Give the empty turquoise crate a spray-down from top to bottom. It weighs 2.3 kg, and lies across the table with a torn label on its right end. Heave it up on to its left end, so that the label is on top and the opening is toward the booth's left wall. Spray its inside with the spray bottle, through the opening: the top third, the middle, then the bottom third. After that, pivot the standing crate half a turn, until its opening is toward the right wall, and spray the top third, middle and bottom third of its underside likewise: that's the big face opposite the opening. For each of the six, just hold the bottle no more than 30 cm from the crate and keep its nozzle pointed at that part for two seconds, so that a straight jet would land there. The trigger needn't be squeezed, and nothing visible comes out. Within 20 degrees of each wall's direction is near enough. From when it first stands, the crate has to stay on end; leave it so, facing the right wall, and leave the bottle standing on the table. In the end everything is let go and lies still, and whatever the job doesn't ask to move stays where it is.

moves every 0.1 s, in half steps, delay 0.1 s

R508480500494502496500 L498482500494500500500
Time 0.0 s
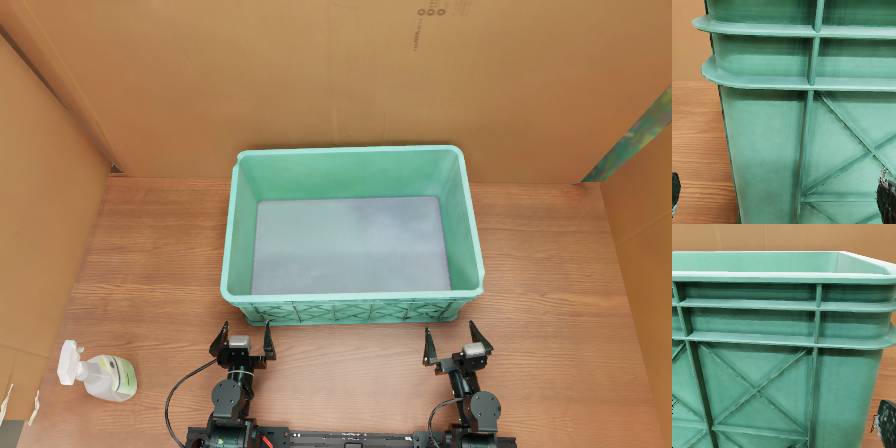C564 R559745304485501599599503515095 L442752308501513599600498499096

R514462499486504495500 L496462498490500499500
R524412497477506489500 L494414496486500499500
R530372496473506483500 L492364496488500497500
R535362512473506477500 L492348504486502497500
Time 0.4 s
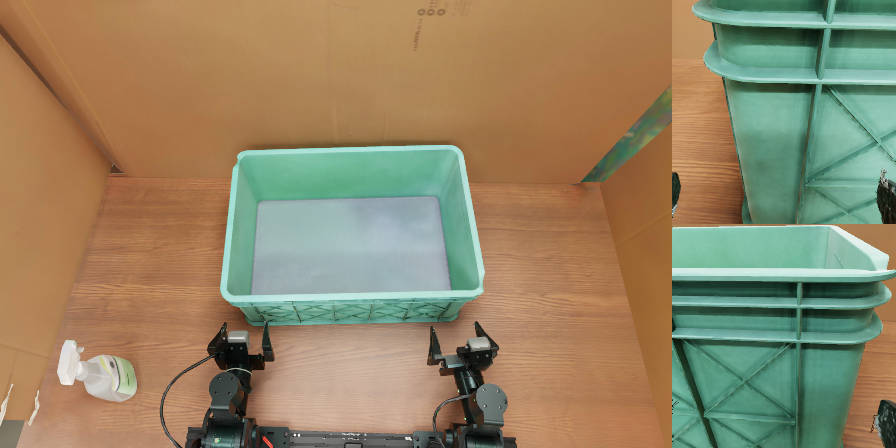C564 R564735303492523597600502508095 L440744307500530595600498501096

R536370528473504475500 L493350510484502497500
R531410554475502477500 L495376526484504497500
R530436573479502479500 L496396542486504497500
R528460579481504481500 L497416548486504497500
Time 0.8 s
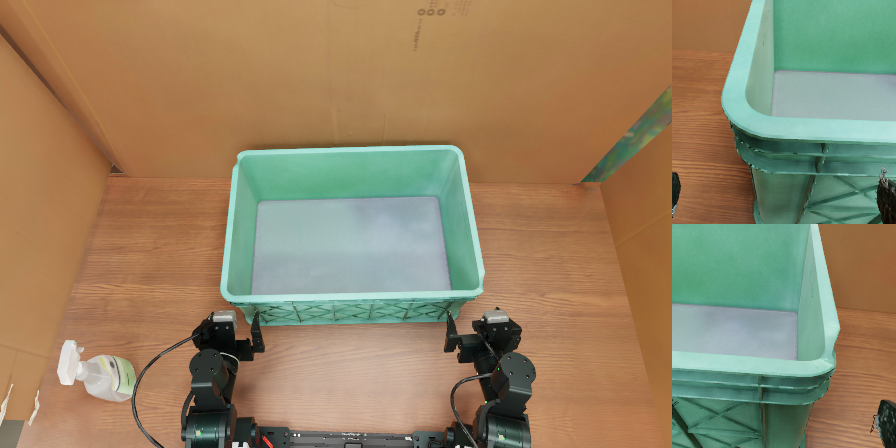C564 R569723312496540592600495506095 L439729312500545589600496502096

R530474580483506483500 L497436558488504499500
R524480583487506485500 L496448566492504498500
R523486585489506487500 L496460570492504500500
R517484559495504488500 L496466546
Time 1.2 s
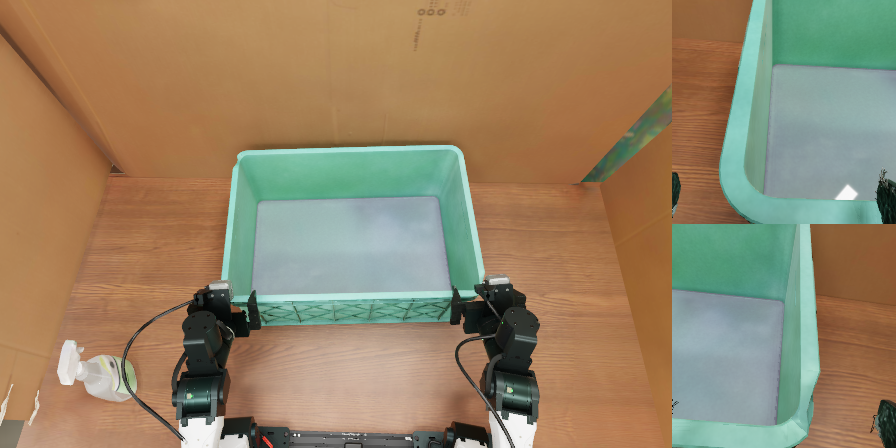C564 R572724325501551586599491504095 L438726323501556583600494502096

R517478561499504488500 L497470548500502500500
R518474571497504488500 L497466554500502500500
R519476589495504488500 L496472572496502500500
R514484565497502490500 L497472552
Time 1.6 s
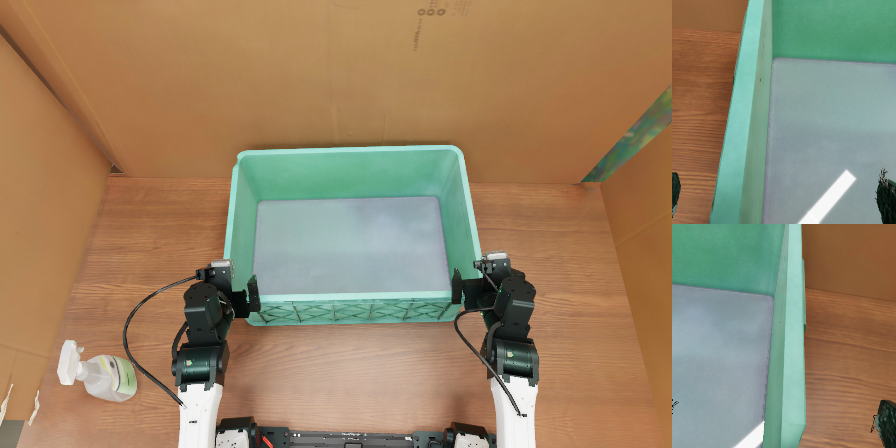C564 R575725336504556583599488503095 L437727332502561579600494502096

R513484563497502490500 L497472552502502500500
R516478573497502490500 L497468560500502500500
R517480585493502490500 L496472570498502500500
R511492563493502490500 L497476554
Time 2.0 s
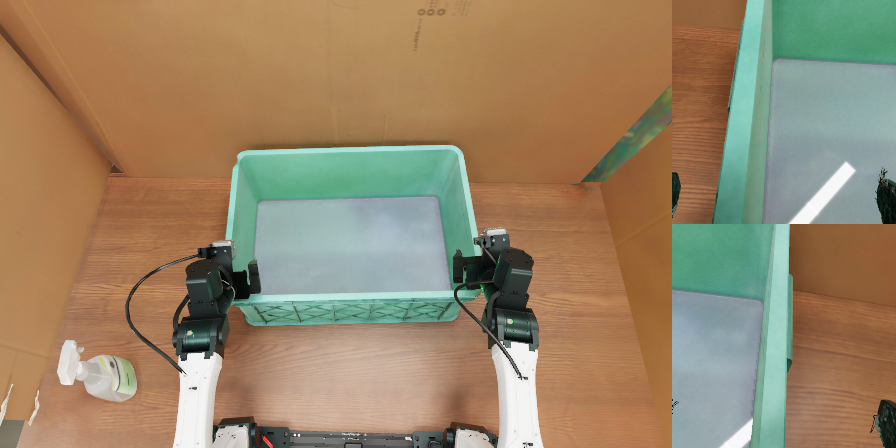C564 R577724345507559580599486502095 L437728340502565576600494502096

R509490556495502490500 L498474544502502500500
R509484550498502492500 L498468542502502500500
R509482550498502492500 L498470542
R506488544498500492500 L498474538502502500500
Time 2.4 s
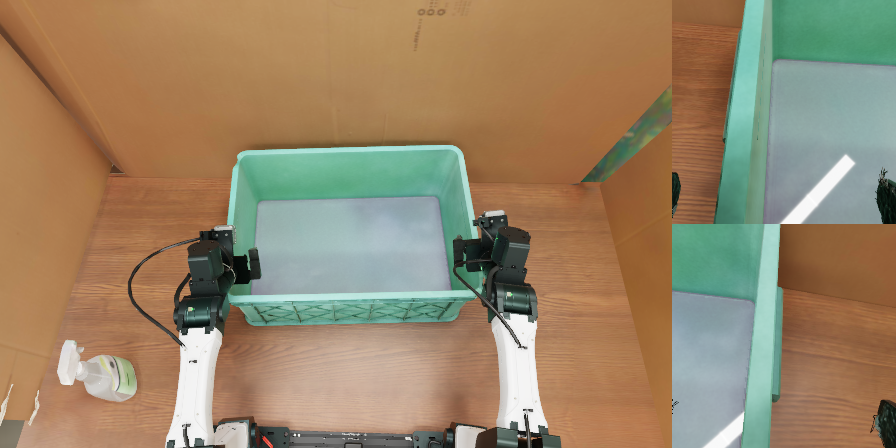C564 R579725352509563577599484502095 L436728346502567574600494503096

R504488538500500494500 L500474530
R504488534500500494500 L500472528504502500500
R504488530 L499472524
R502488530 L499472526
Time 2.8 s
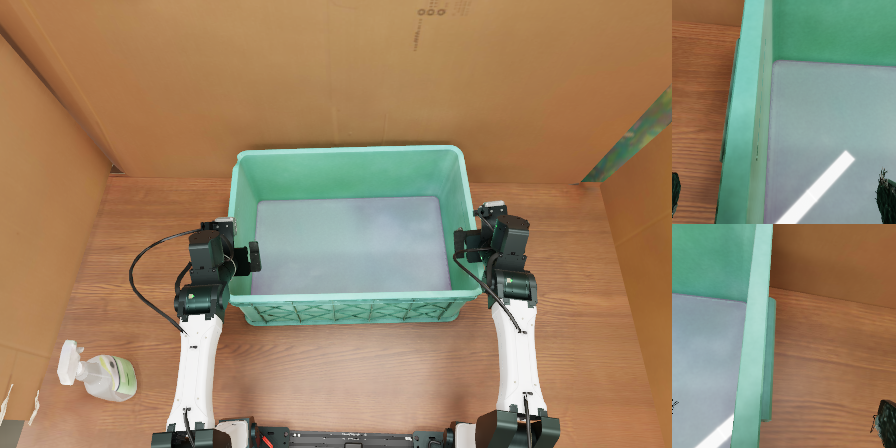C564 R580725357510564576598483501095 L436729350502569572600494503096

R501490528500500494500 L499472524504502500500
R501492528500500494500 L499474524
R499490524 L499472520
R499490518 L501472514506502502500
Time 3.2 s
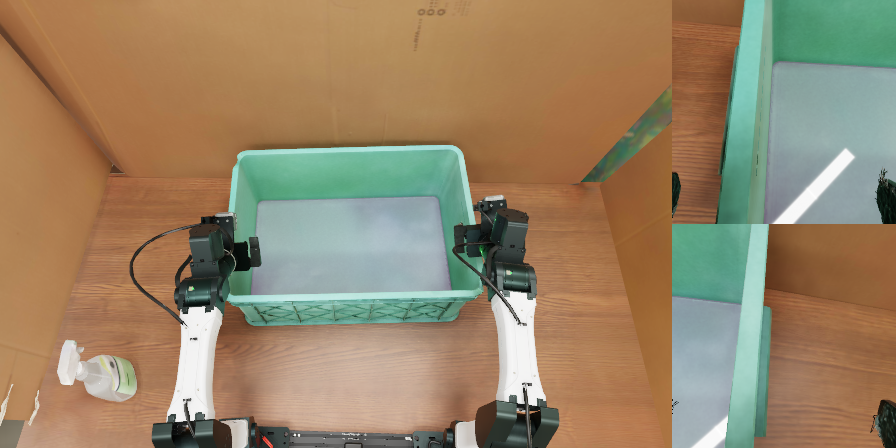C564 R581725359511565575598482501095 L436729352502570571600494503096

R499488514 L501472512506502502500
R499488512 L501472512506502502500
R497490512 L501474510508502502500
R498492508 L499474510508502502500
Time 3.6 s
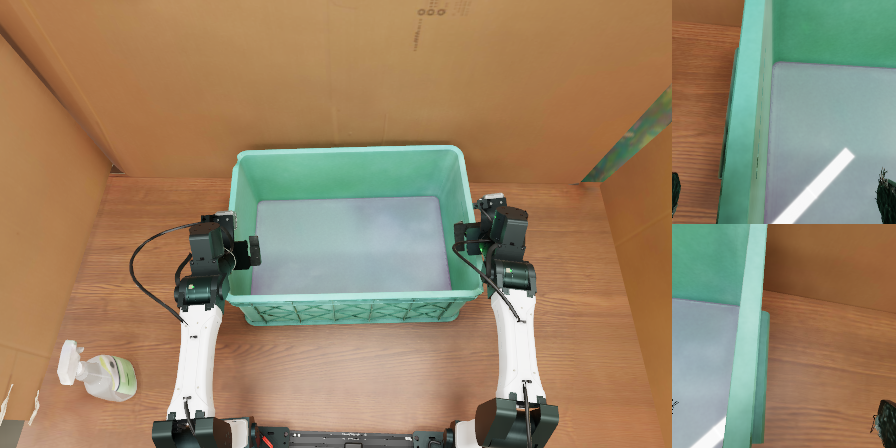C564 R581724360512564576598481501095 L436728352502570571600494503096

R498496506 L500478508506502500500
L500480508
L500490504
hold
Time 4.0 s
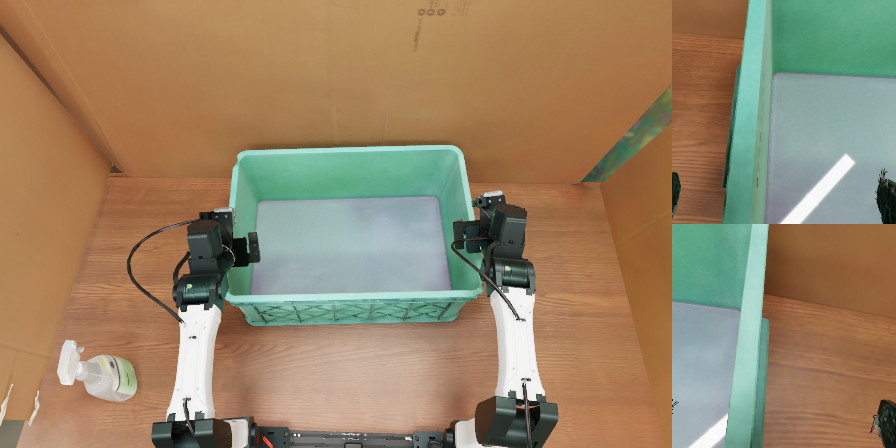C564 R580724361512564576598480501095 L436725353503568573600494502096

hold
hold
hold
hold
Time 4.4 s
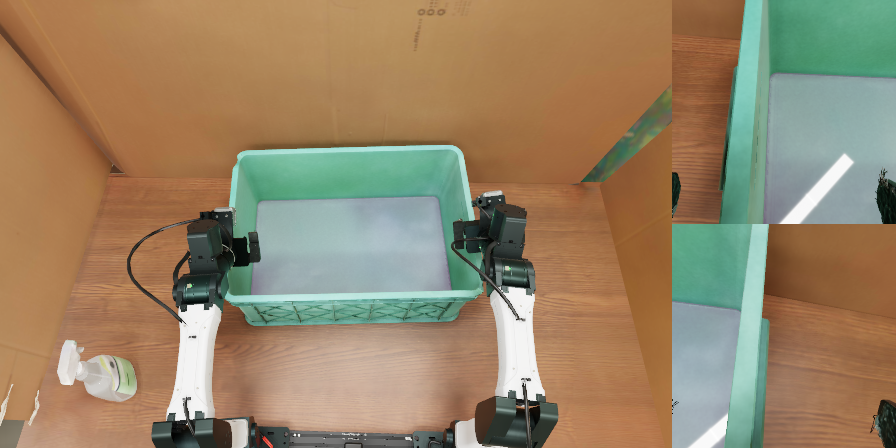C564 R580724361512564576598480501095 L436725354503568573600494501096

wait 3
R503514510494500500500 L503516510494500500500
R507526522488502501500 L503530522488500501500
R510538530484504499500 L506542530484500501500
R512540531482504499500 L508544530482500501500
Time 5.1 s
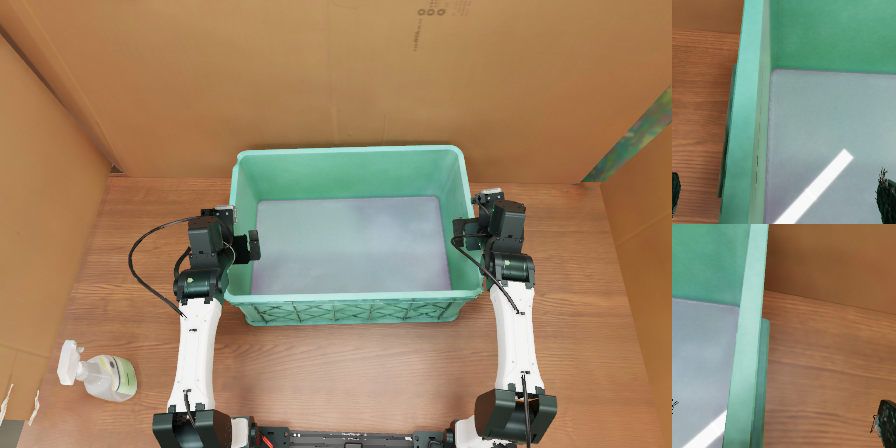C564 R581727364512568572598480502095 L436730357504572569600493502096

R512536529484504499500 L508538530482500501500
R512532531486506499500 L508536530484498503500
R507520520492504498500 L507520522492498502500
R505510510 L508508508
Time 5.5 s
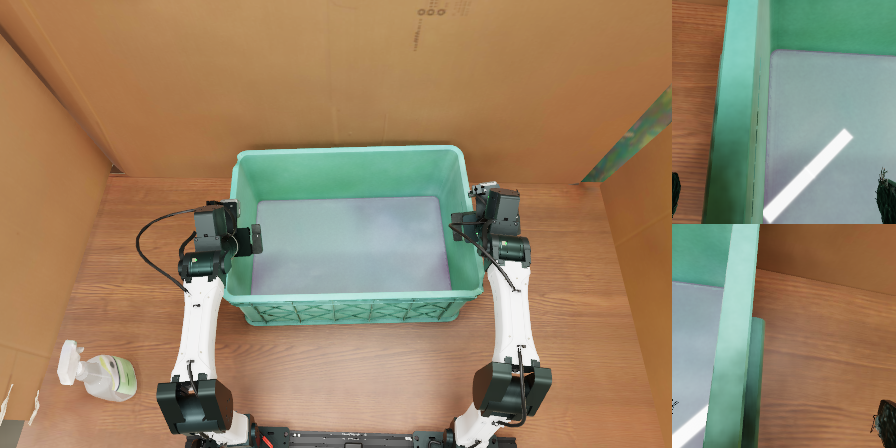C564 R582733369514575565598480503095 L436737361504578562600493502096

L506496502
R502496500 L506494500
R514498497500504498500 L518494499500502500500
R524498495498506498500 L528494499500504498500
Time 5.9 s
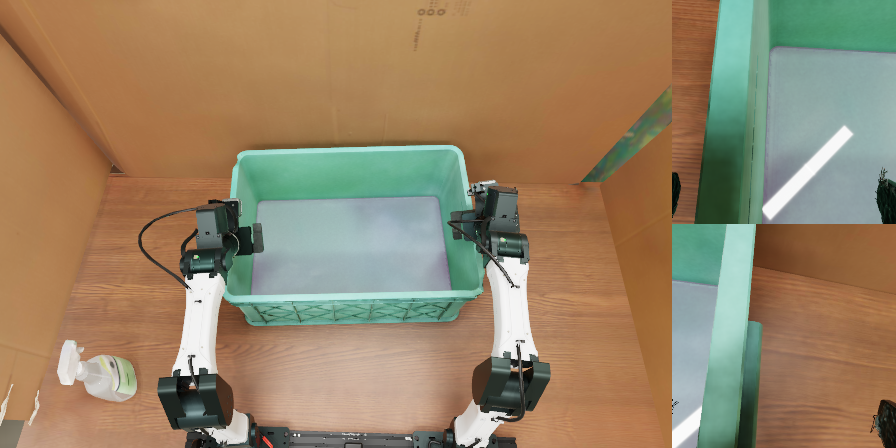C564 R583733369515575565598479502095 L437737361505579562600493501096

R536498494498510496500 L536494500500508496500
R544498496500512494500 L540496500500508494500
R554502493500512492500 L552496499500510492500
R562504491498512492500 L566496498499514490500
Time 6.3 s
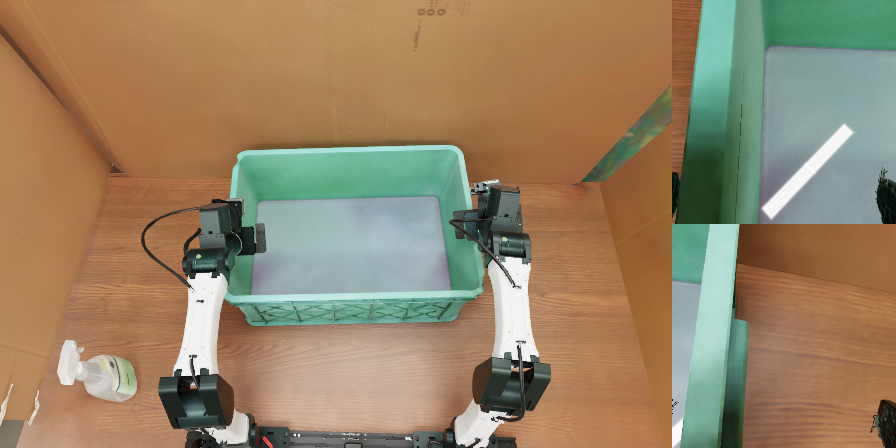C564 R586732368518574564597477499095 L438737361504579561600494501096

R567506486498510494500 L584494498499514488500
R587504481498512492500 L604494494499514486500
R609504474497514490500 L626494493501516484500
R625504469497516488500 L642492492501518482500
